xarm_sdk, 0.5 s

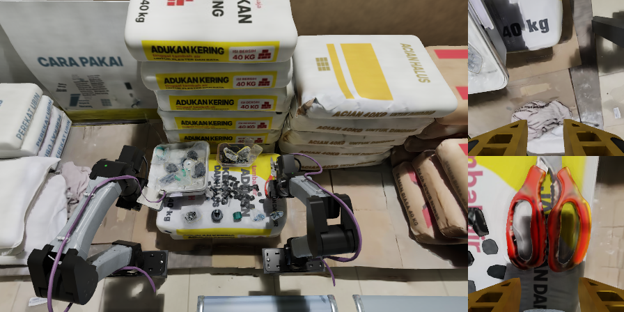R 256 -248 74, 25 2 -97, 2 -100 -1, 38. L 180 246 204, 4 3 -100, -97 25 -3, 22. Camera -113 -43 1036, 48 -3 -88, -2 -100 2
right.set_servo_cartesian([255.6, -248.4, 73.7, -179.2, -14.5, 1.1])
right.set_gripper_position(347)
left.set_servo_cartesian([179.6, 245.9, 203.7, -178.2, 2.4, -104.2])
left.set_gripper_position(199)

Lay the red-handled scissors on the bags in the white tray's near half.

right.set_servo_cartesian([271.3, -249.5, 65.9, -180.2, -18.0, 0.3])
right.set_gripper_position(342)
left.set_servo_cartesian([159.8, 251.5, 200.9, -180.1, 0.5, -109.8])
left.set_gripper_position(194)
